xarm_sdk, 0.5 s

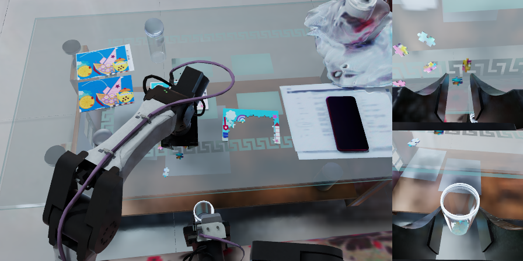R 235 20 -38, 99 6 -13, 6 -100 3, 51. L 406 68 24, 33 -1 -94, -5 -100 -1, 35. Camera 12 49 794, 49 -3 -87, -7 -100 -1
right.set_servo_cartesian([234.7, 19.7, -38.5, 165.6, -82.1, 17.9])
right.set_gripper_position(494)
left.set_servo_cartesian([405.6, 68.2, 24.5, -179.5, -19.4, -2.8])
left.set_gripper_position(342)

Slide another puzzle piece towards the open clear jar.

right.set_servo_cartesian([236.4, 57.9, -36.6, 171.0, -82.8, 14.5])
right.set_gripper_position(386)
left.set_gripper_position(349)
